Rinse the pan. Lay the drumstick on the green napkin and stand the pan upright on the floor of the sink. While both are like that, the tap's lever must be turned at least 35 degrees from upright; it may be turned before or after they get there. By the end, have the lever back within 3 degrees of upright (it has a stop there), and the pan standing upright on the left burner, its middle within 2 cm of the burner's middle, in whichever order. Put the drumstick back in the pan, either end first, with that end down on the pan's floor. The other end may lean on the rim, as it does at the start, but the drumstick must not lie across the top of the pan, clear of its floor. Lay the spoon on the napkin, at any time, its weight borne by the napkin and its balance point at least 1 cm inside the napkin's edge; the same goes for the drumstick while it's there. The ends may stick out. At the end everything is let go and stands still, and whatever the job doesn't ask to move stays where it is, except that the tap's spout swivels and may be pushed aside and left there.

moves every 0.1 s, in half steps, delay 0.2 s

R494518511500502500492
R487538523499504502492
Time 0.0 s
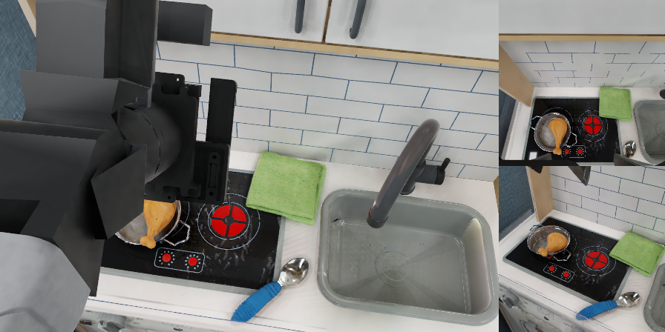C555 R481600312508575565599502485074

R480566527495504502489
R472598524487504506500
R475612516481504506494
R475618514477504504496
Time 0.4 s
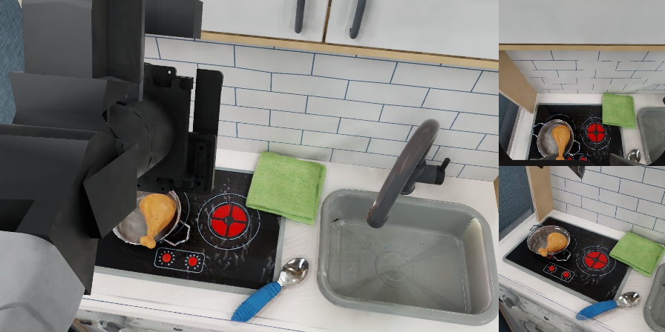C555 R479601315508573568599503486058

R475614514480504503491
R477604515482504504500
R476610513482506504496
R475614510482506504490
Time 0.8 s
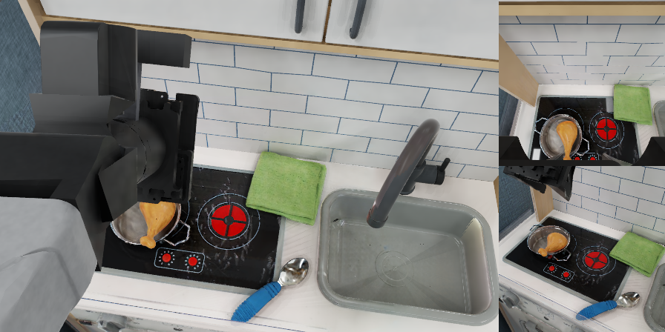C555 R474613318505578563599504487050

R476608508482504504500
R478606502480504503494
R483596500482504502491
R484588496483504500500
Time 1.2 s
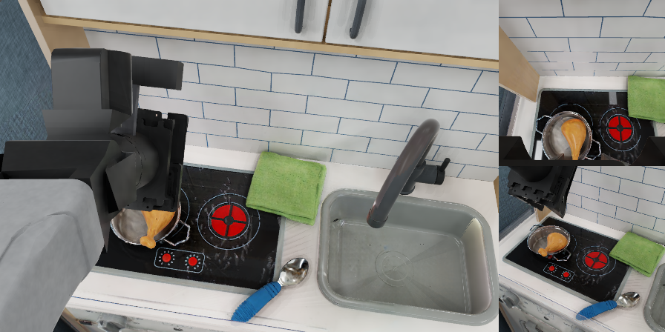C555 R470625321503581558599505487040

R486582491483504500500
R490576488483504500500
R493570485483504500500
R494566483483504500500
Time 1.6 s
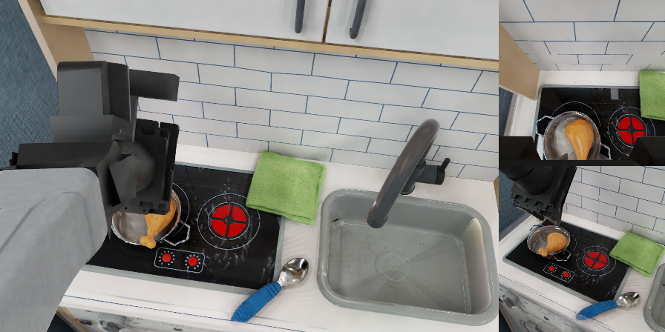C555 R467632323503583555599505487035

R494564481483504500500
R495564479484504498500
R498558478485504499500
R496558475484502498500
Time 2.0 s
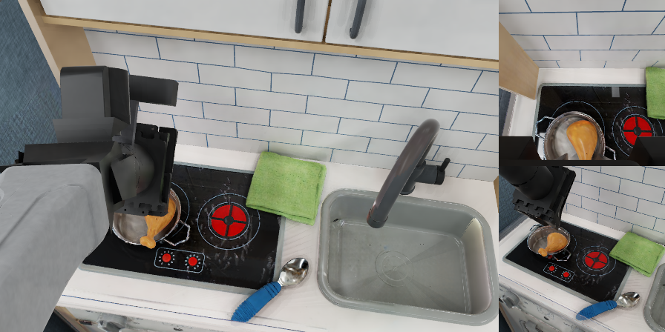C555 R466635324502584554599506487035

R498560471482502498500
R498558471484502498500
R500554472484502498500
R502550473485502499500
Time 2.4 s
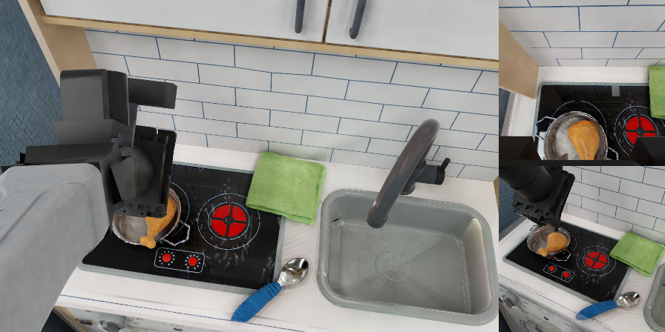C555 R465637324502585553599506487035

R501546475485502499500
R501546475485502499500
R501548475485502499500
R500542477485502499500
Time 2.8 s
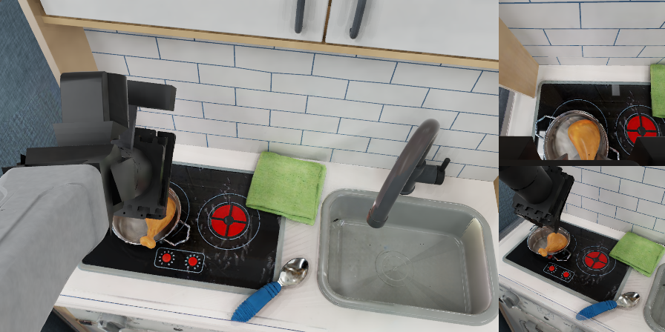C555 R465638324502585552599506487035

R500526483490502498500
R500508494
hold
hold
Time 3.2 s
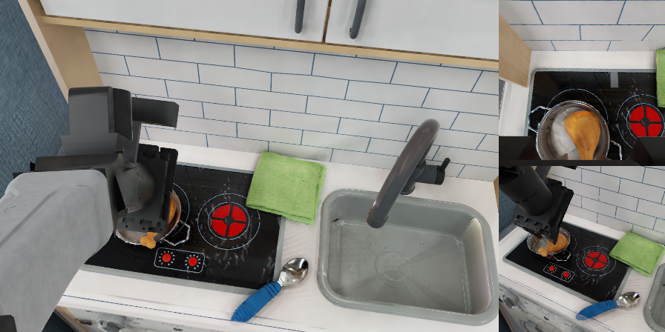C555 R465643321503588547599504486035

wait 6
R500512496496500500500
R500522494492500499500
R500522494492500499500
R501528492490500498500
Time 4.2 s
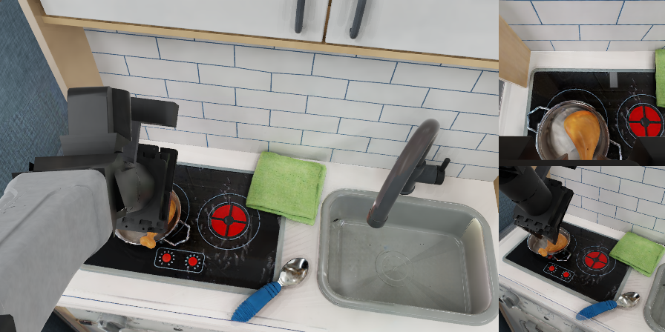C555 R465643321503588547599504486035

R500524494492500499500
R502526494492500499500
R500526494492500499500
R502524494492500499500
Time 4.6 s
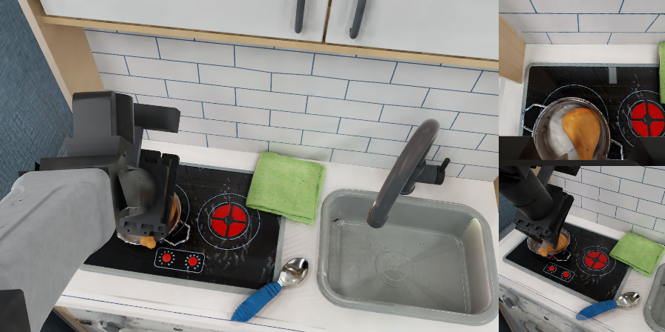C555 R465646320504590544599503486035

R501524496492500499500
R501522496492500499500
R501518498494500500500
R502508501
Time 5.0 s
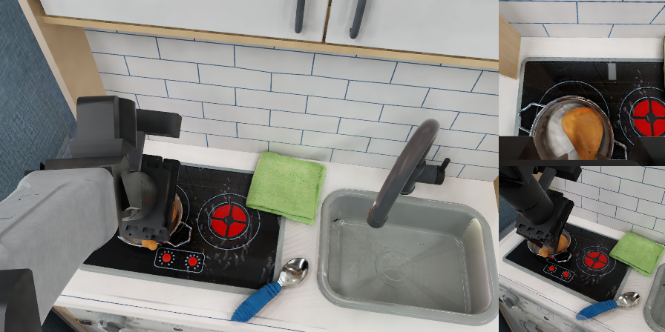C555 R466649319504591541599502485035

hold
hold
R501502503498500499495
R501502503498500499495
R501500503500500500490
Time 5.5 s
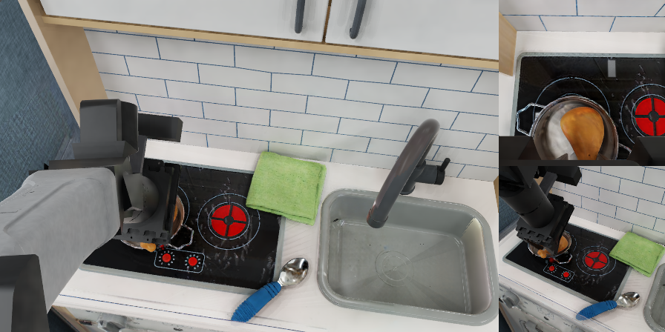C555 R466650318504592539599502485034

R500496504500500500490
R500494504502500501490
R500494506502500501490
R500494506502500501490
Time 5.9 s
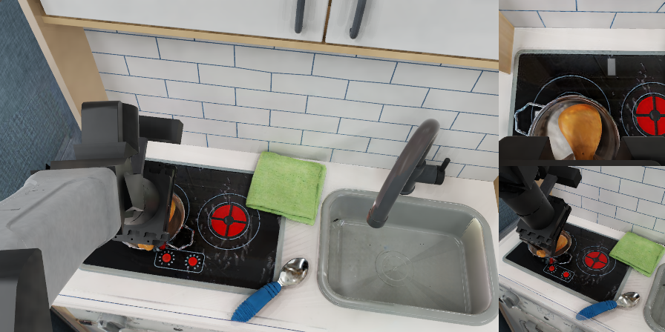C555 R466651318504592538599502485020

R498494506502500501491
R499496504502500501492
R499498502500500500495
R500498500500500500495
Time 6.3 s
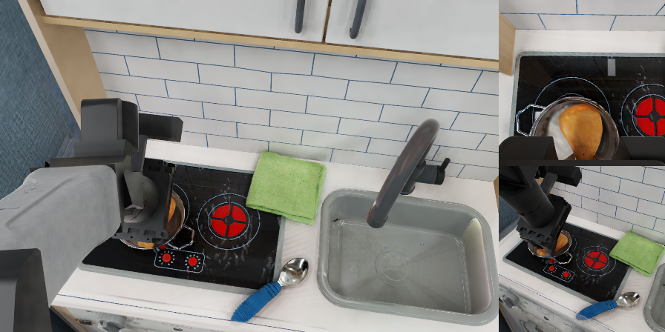C555 R466651318504592539599502485018

R500500500500500500505
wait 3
R499482502506500500500
R499462502513500500500
R510440508523500502500
R523420513532500501500
R547428517534498500500
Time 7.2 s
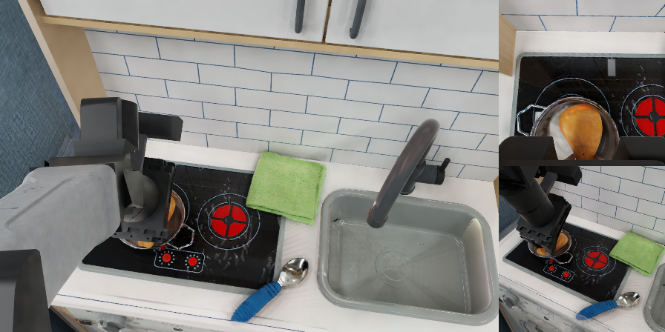C555 R466650319504592540599502485018

R569450521535498498500
R568472523529496498500
R568486523527496497500
R566484529527496495500
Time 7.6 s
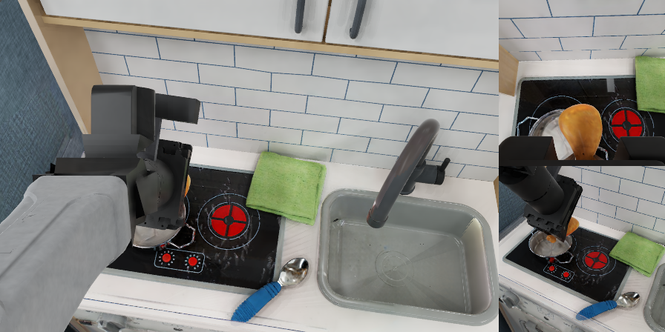C555 R473641322506586551598504482018

R576486532529496496500
R556486527525496495500
R559496526523496496500
R561506520521496495500
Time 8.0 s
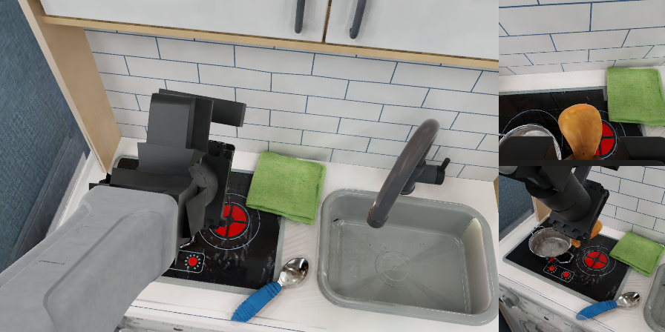C555 R486641324509581558598504478018

R573516521518498496500
R557518513514498497500
R552526509507500498500
R544528508504500500500
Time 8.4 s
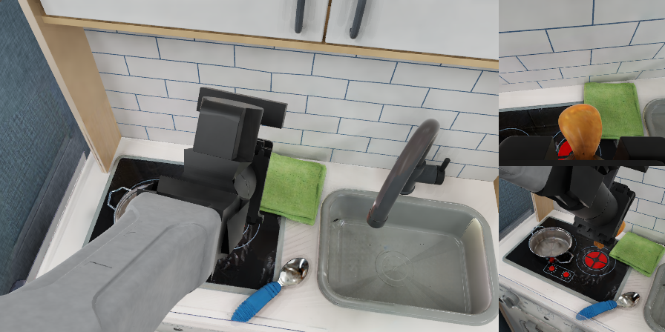C555 R497641327513576563597505475018

R547532507504502500500
R542522507504502500500
R534512513505502498500
R525508520505498498500
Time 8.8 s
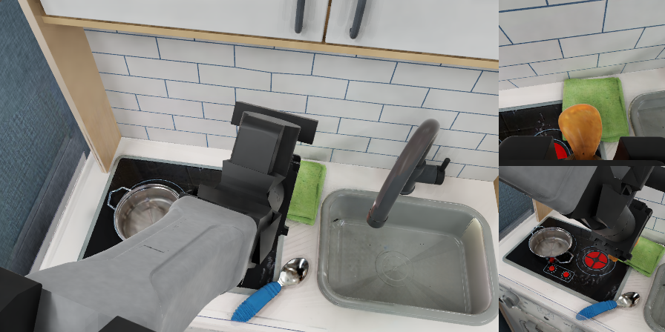C555 R504647326514578561595505470018

R521508523505498498500
R520504522508498496500
R515504518507496498500
R512504519507496498500
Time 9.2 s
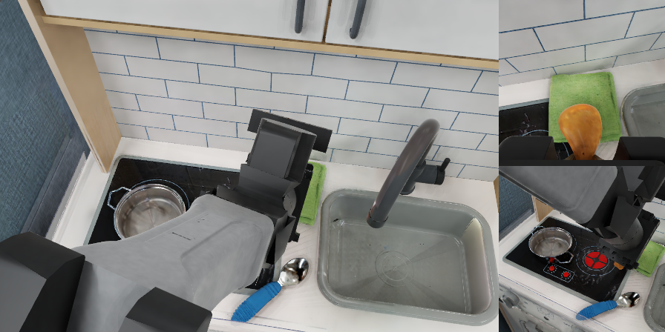C555 R507650326515580558595506468018

R510506519507496498500
R509506521505496498500
R509506521505496498500
R509500521508496496500
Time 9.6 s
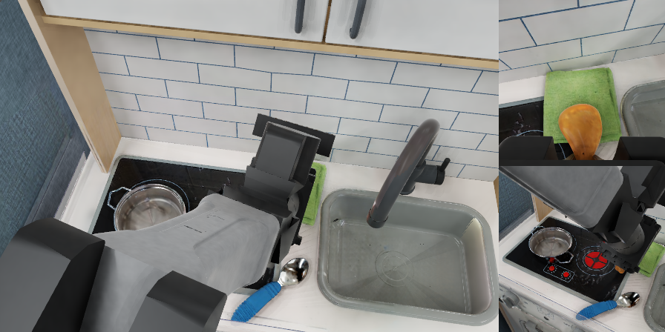C555 R508653325514581556594506467018

R506498517508496496500
R506498513507496498500
R506498513507496498500
R506498513507496498500
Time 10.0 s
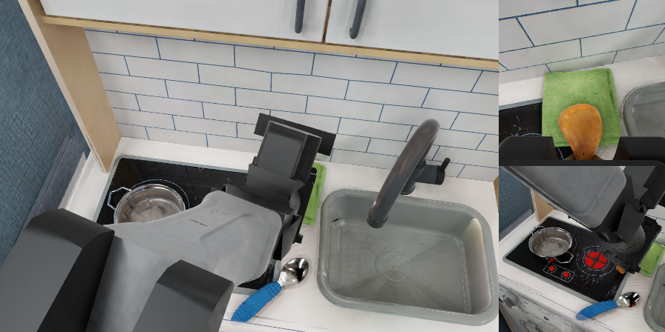C555 R508654326514581556594506467018

R506498513508496496500
R505498510505496498500
R504498508505496498500
R501498503
hold
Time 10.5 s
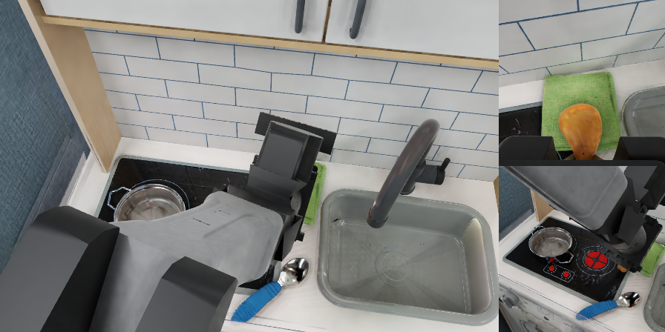C555 R509654328514580558595506469018

hold
R498504495
R498504495
R496504494
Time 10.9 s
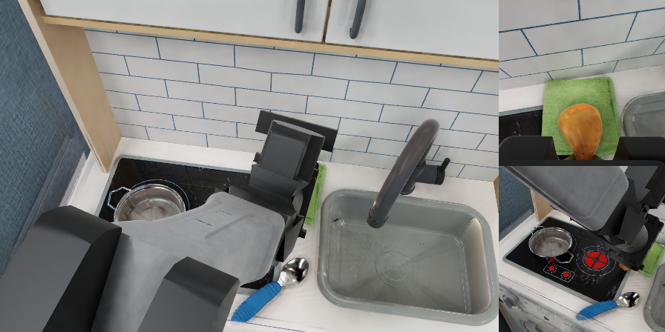C555 R509653329514579560595506470018

R498504495
R498504495
R498504495
R498504495497500501519
R498504495497500501519
R498502495497500501513
R498502495
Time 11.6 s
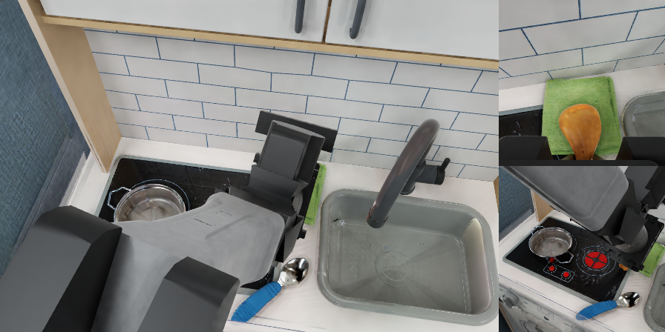C555 R509653329514579560595506470031

R498502495
R498502495
R498502495
R495488492500500500500
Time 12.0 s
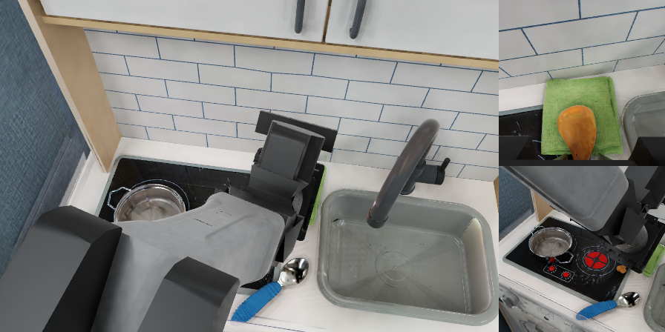C555 R509653329514579560595506470036

R492472488505500498500
R475456482506492500500
R458436480508486501500
R436428489507476505500
R418438491504470508500
R424462491499472508500
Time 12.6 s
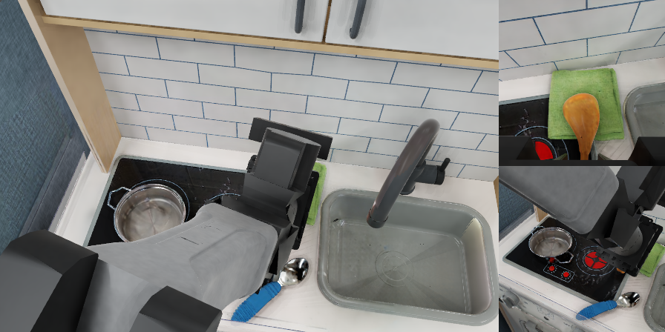C555 R506650325512579560596507472036

R416480490496470511500
R416484490494470511500
R423482495497474509500
R427478501499474508500
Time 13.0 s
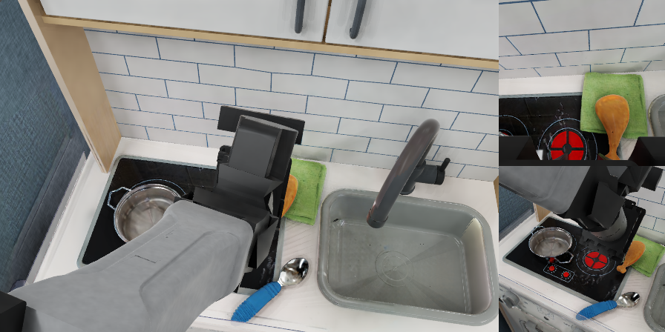C555 R496646324500579561598511485036

R440476506502478507500
R449476507502482505500
R455476511503484503500
R462474511504486501500
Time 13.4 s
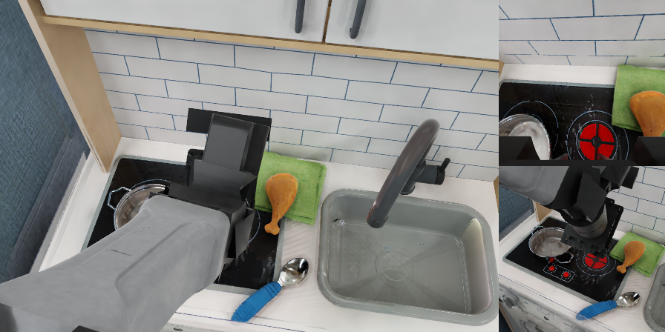C555 R486646323489581558599516496036

R470474512504488501500
R475474514506490502500
R477474517506490502500
R476474519506490502500
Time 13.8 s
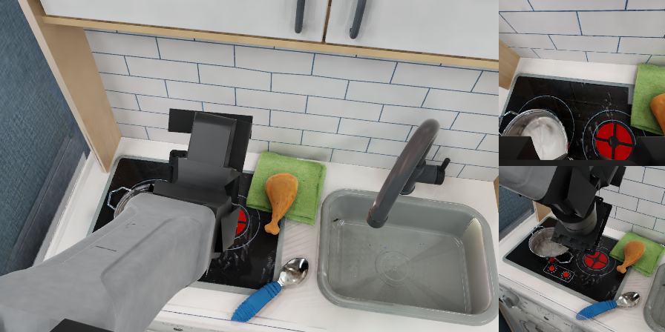C555 R481647323484581556598518502036

R474474518506490500500
R480474518504492500500
R489474519504494500500
R493474519504496500500
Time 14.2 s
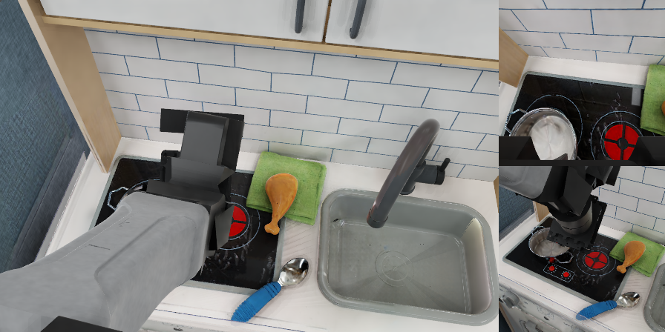C555 R479647323482581556598519505036

R495474519507496498500
R496476518507496498500
R496476518506496500500
R496478516504498500500
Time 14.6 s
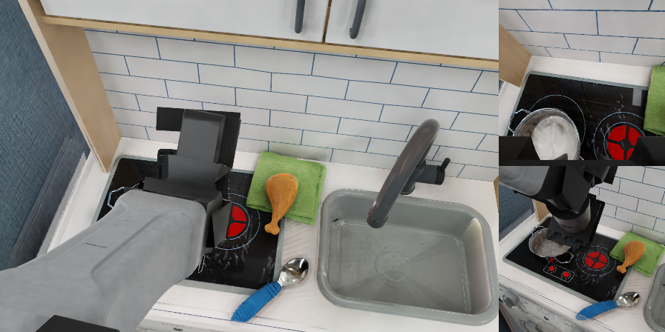C555 R478646323481581555598519506036

R498482512
R499492504
hold
hold
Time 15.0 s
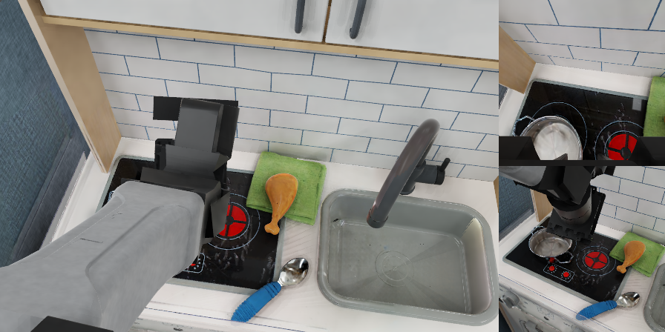C555 R478644326480580557598519507036

hold
hold
hold
R497514503497498501500
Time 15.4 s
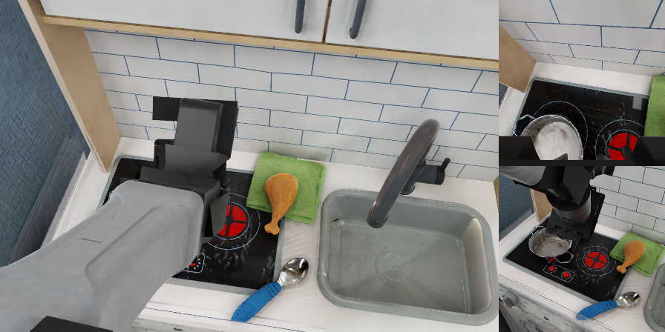C555 R477644326480580556598519507036

R494528504493498502500
R493532506491496501500
R491540507489496502500
R492540505489496502500
R492538504490498503500
R493536502491498501500
R492534504491498501500
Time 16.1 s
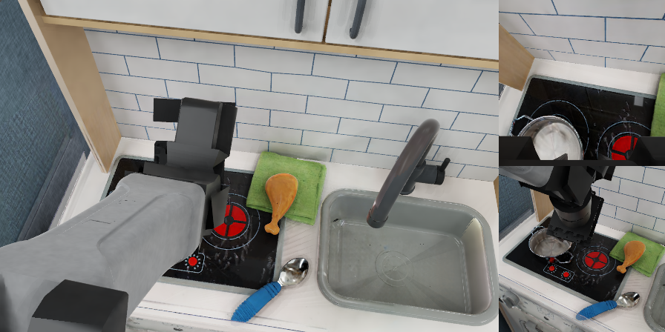C555 R477647326479582553598520508036

R493534506491498501500
R495534507493498502500
R497528503493498502500
R497524501
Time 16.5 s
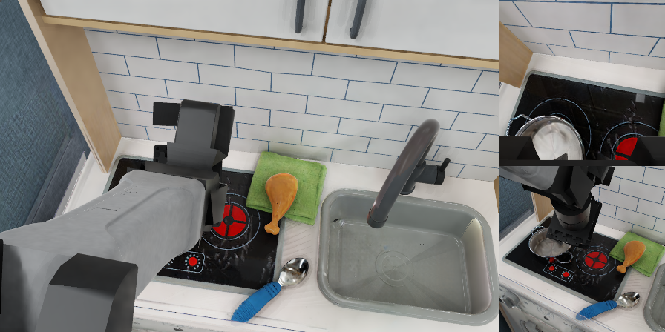C555 R476650326478583551597521508036

R499518504
R499516504
R499518504
R497518501
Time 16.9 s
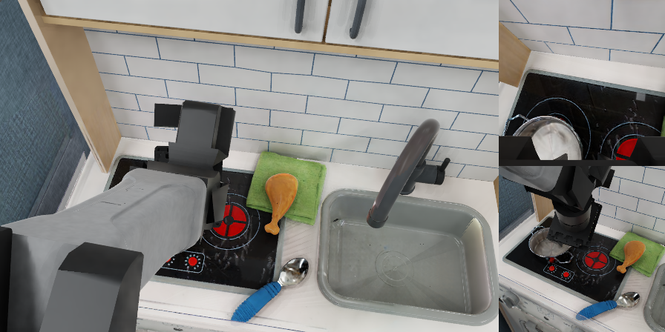C555 R476651327478584550597521508036

R498516499
R498508499
hold
hold
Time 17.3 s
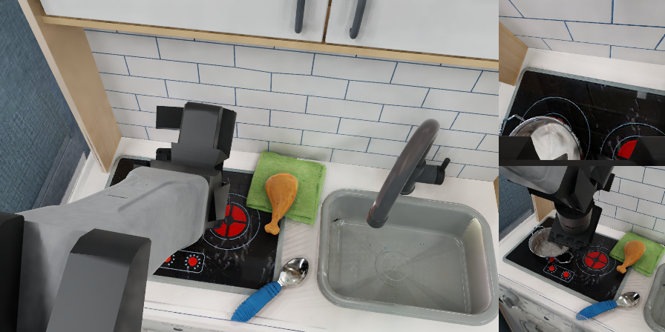C555 R476653326477585548597521508036

R499500502500500500464
R499500502500500500464
R499500502500500500478
R500502500500502500495
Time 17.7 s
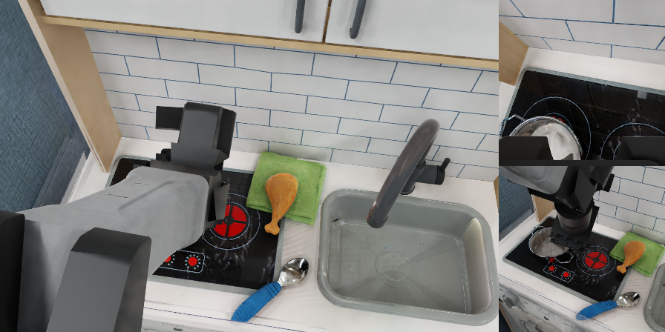C555 R475653327477585548597522509014

R501502498500502500495
R501502498500502500495
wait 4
R501486485496506500495
R502472473491510501496
R515452465494512500495
R529432457498512499495
R555430456503512497495
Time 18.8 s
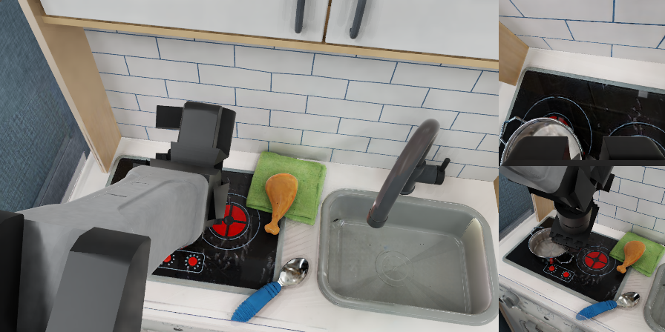C555 R475653326477585547597522507005

R575440453507512498495
R576462451505508498495
R568480442500504500495
R561486439497500501495
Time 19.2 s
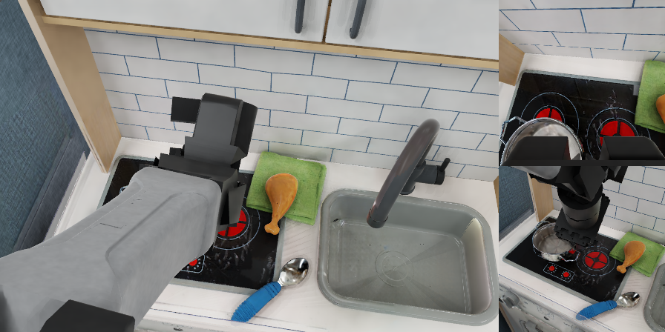C555 R483644322481585550598521501005

R563484438499500502495
R546482451
R546480451502500501495
R548480452504500501495
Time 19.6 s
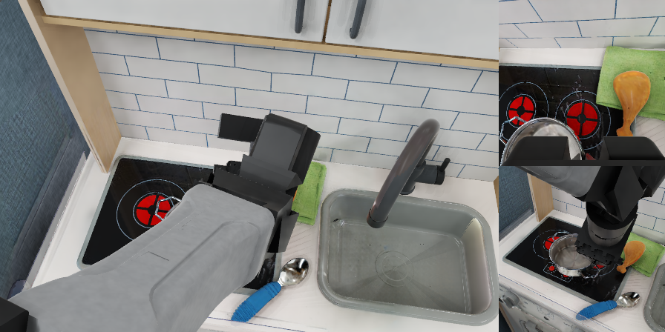C555 R495644315484585549598521495005

R561480446504500501495
R551480455
R549478459504500500495
R552476464504500500495
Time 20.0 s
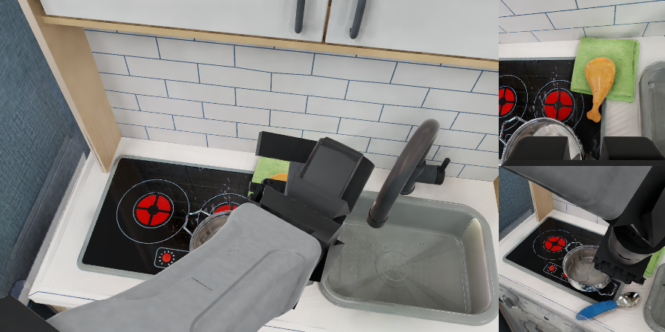C555 R505644308486586550597521491005

R564472460504502500495
R558472470
R564474477505502498495
R563482481504502501495
